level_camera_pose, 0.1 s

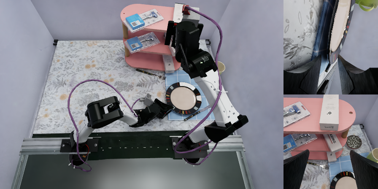R 176 529 561, 13 20 97, 99 -1 -13, 77. L 187 941 391, 69 39 62, 28 -92 26, 31. Camera 970, 2 89 46, 100 -2 0
R544632390513520597599499487077 L547735348569539562528408526031

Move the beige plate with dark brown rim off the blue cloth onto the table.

R544632390513520597599500487078 L549739350568542560532409527030
